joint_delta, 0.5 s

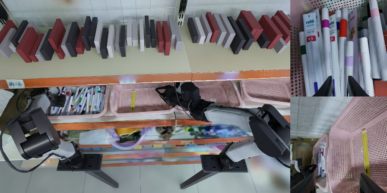R joints 42 83 39 24 -8 73, 304 -42 167, 59 73 -34, -2 -41 -91, 47. L joints 29 80 47 -24 7 34, 309 501 87, 53 15 -84, -5 -98 -21, 17. Camera -178 20 867, 55 1 -84, 1 -100 -1

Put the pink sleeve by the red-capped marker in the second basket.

R500500500500500500499 L478536493566491503501
